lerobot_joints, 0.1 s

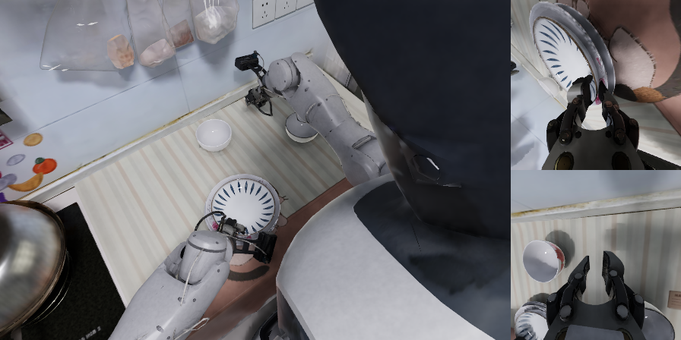R joints -40 -86 88 -63 -77 3 68, 646 -219 91, 57 15 -80, 0 -98 -18, 23. L joints 50 -38 -19 -123 118 -45 -21, 315 73 45, 35 -45 -82, -50 65 -57, 9. Camera 44 193 815, 44 -31 -84, -58 -81 0
{"right_j1.pos": -40.4, "right_j2.pos": -86.5, "right_j3.pos": 88.0, "right_j4.pos": -63.4, "right_j5.pos": -77.2, "right_j6.pos": 3.0, "right_j7.pos": 68.4, "right_grip.pos": 19, "left_j1.pos": 50.4, "left_j2.pos": -38.3, "left_j3.pos": -18.7, "left_j4.pos": -123.2, "left_j5.pos": 118.4, "left_j6.pos": -45.3, "left_j7.pos": -21.1, "left_grip.pos": 8}

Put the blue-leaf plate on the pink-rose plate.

{"right_j1.pos": -40.7, "right_j2.pos": -87.0, "right_j3.pos": 87.7, "right_j4.pos": -63.9, "right_j5.pos": -77.7, "right_j6.pos": 4.0, "right_j7.pos": 68.5, "right_grip.pos": 19, "left_j1.pos": 50.1, "left_j2.pos": -38.6, "left_j3.pos": -18.8, "left_j4.pos": -123.3, "left_j5.pos": 118.1, "left_j6.pos": -45.7, "left_j7.pos": -21.3, "left_grip.pos": 19}
